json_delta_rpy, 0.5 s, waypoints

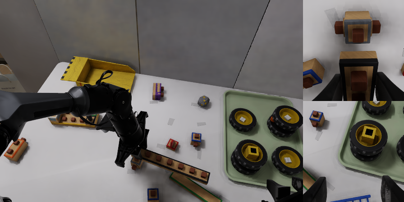R 196 -242 215, 68 22 -70, 31 -95 0, 51. L 255 88 99, -4 -25 -97, 99 -14 0, 31. Camera -20 -9 693, 61 14 -78, 22 -97 0

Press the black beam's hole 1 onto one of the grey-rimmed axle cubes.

{"right": {"position": {"x": 0.1, "y": 0.0, "z": 0.1}, "rotation": {"roll": -0.1, "pitch": 0.1, "yaw": 0.0}}, "left": {"position": {"x": -0.7, "y": 0.5, "z": -10.8}, "rotation": {"roll": -0.2, "pitch": 0.4, "yaw": 0.0}, "grip": 0.00}}
